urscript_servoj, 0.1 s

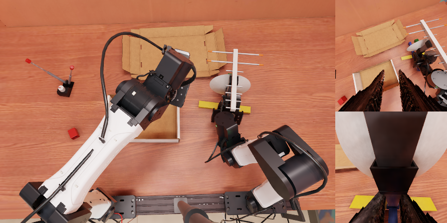R joints 25 101 17 57 34 13, 355 -187 69, 92 -18 -34, -17 -98 6, 20. L joints -41 89 93 -58 -10 -15, 325 12 290, 56 -24 -79, -39 -92 1, 29. Camera 38 30 885, 33 0 -95, -3 -100 -1
servoj([0.4419, 1.7657, 0.2918, 0.9954, 0.5958, 0.2260]) # right
rq_move(200) # right
servoj([-0.7079, 1.5604, 1.6270, -1.0043, -0.1832, -0.2615]) # left
rq_move(174) # left

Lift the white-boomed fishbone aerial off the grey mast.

servoj([0.6110, 1.7210, 0.2947, 0.9208, 0.8337, 0.3752]) # right
rq_move(255) # right
servoj([-0.7700, 1.6678, 1.7739, -1.0874, -0.2859, -0.3920]) # left
rq_move(177) # left
